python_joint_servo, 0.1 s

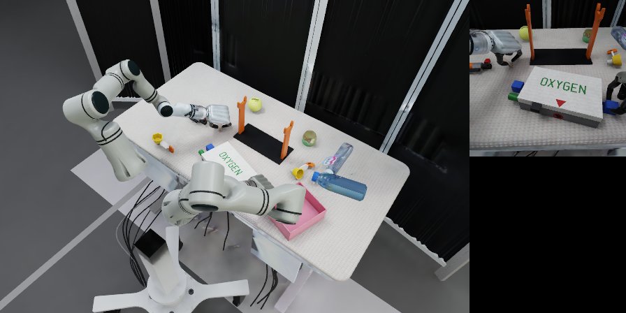R joints 39 -97 18 -124 -11 92 -58, 294 -149 20, -11 59 -80, 97 -13 -22, 28, tips -16 96 110, -32 121 134, -29 87 77, -41 86 60, -60 81 54. L joints -58 -88 -6 -70 60 34 47, 497 170 17, -1 0 -100, 69 -72 -1, 16, tips 15 96 107, 41 111 136, 36 84 80, 49 85 63, 64 81 53. Camera -328 -574 1150, 50 40 -77, 63 -78 0
right.servo_j([0.687, -1.696, 0.308, -2.172, -0.196, 1.607, -1.020])
right.gripper.move(0.028)
right.move_thumb(-0.016, 0.096, 0.110)
right.move_index(-0.032, 0.121, 0.134)
right.move_middle(-0.029, 0.087, 0.077)
right.move_ring(-0.041, 0.086, 0.060)
right.move_little(-0.060, 0.081, 0.054)
left.servo_j([-1.009, -1.540, -0.097, -1.228, 1.043, 0.599, 0.817])
left.gripper.move(0.016)
left.move_thumb(0.015, 0.096, 0.107)
left.move_index(0.041, 0.111, 0.136)
left.move_middle(0.036, 0.084, 0.080)
left.move_ring(0.049, 0.085, 0.063)
left.move_little(0.064, 0.081, 0.053)

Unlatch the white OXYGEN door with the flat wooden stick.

right.gripper.move(0.000)
left.servo_j([-1.007, -1.553, -0.096, -1.210, 1.057, 0.597, 0.809])
left.gripper.move(0.023)
left.move_thumb(0.015, 0.097, 0.106)
